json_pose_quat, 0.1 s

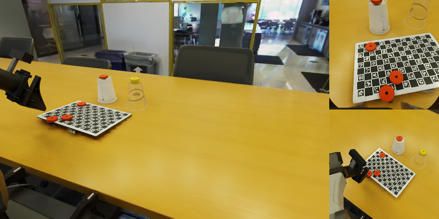R 317 263 89, 75 -18 -63, -24 -97 -1, 58. Camera -82 -365 377, 83 34 -45, 38 -93 0
{"arm": {"position": [0.317, 0.263, 0.089], "rotation": [0.045, 0.897, -0.112, 0.426], "gripper": 0.058}}

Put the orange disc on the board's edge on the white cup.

{"arm": {"position": [0.342, 0.254, 0.064], "rotation": [0.049, 0.899, -0.109, 0.422], "gripper": 0.059}}
